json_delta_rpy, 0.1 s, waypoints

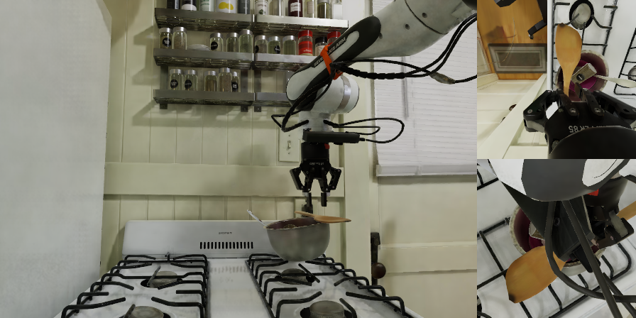R 604 -119 170, -2 1 -100, 47 88 0, 35. Camera 47 529 209, 81 -58 9, -58 -82 0

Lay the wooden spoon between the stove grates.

{"arm": {"position": {"x": 3.1, "y": 1.5, "z": -18.2}, "rotation": {"roll": -0.4, "pitch": -1.0, "yaw": 1.9}, "grip": 0.40}}
